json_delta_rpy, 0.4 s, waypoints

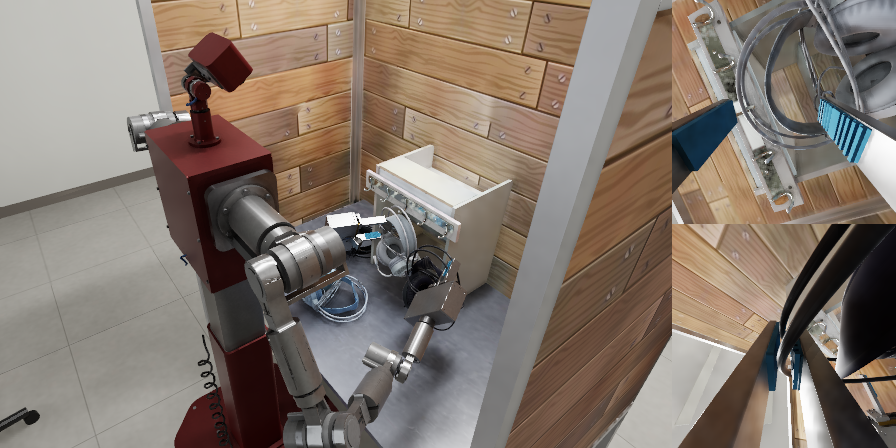R 453 -337 338, 87 39 29, -6 68 -73, 8. L 463 -44 285, 94 -34 -2, 11 36 -93, 73. Camera -288 -869 1057, 48 67 -56, 81 -58 0

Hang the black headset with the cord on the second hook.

{"right": {"position": {"x": 0.1, "y": 0.0, "z": -0.3}, "rotation": {"roll": -0.1, "pitch": 0.0, "yaw": 0.0}, "grip": 0.00}, "left": {"position": {"x": 7.8, "y": 85.0, "z": -66.9}, "rotation": {"roll": -12.5, "pitch": 23.3, "yaw": 8.1}, "grip": 1.00}}
